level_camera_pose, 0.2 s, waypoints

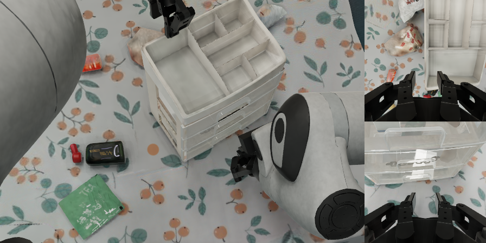R 134 796 298, -17 81 56, 92 -8 39, 33. L -28 584 438, 0 100 0, 53 0 -85, 36. Camera 876, 0 91 41, 100 0 0
R533699324483581556592492539033 L493646359500600500553500415036

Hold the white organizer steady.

R531702325475580554589496546034 L493646360500600500552500414036
